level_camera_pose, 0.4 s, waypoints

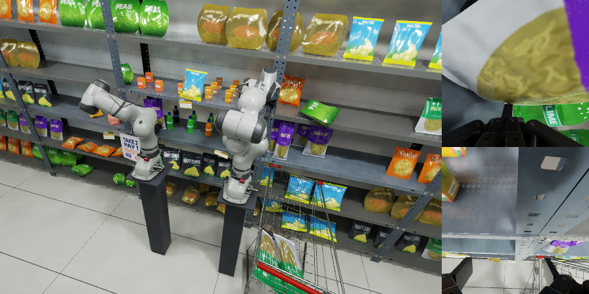R 324 619 1395, 14 87 47, 97 -2 -25, 88. L -452 991 1730, 30 37 88, 44 -87 22, 0. Camera 1415, 4 56 83, 100 -6 0
R581655599514587547597498475088 L387748683530537588544413522000

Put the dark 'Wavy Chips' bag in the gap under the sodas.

L386748688521537590541413527000
